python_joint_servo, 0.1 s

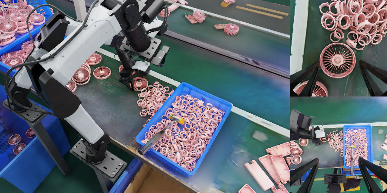R joints -13 77 99 -85 -6 -10, 270 -256 319, 46 -1 -89, -3 -100 -1, 98. L joints -34 134 106 -47 18 44, 395 -115 28, 3 -39 -92, -99 -16 3, 98. Camera -215 -559 775, 55 36 -75, 55 -84 0
right.servo_j([-0.231, 1.338, 1.719, -1.481, -0.101, -0.178])
right.gripper.move(0.098)
left.servo_j([-0.591, 2.347, 1.851, -0.816, 0.308, 0.770])
left.gripper.move(0.098)

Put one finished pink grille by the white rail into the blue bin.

left.servo_j([-0.590, 2.353, 1.844, -0.772, 0.306, 0.753])
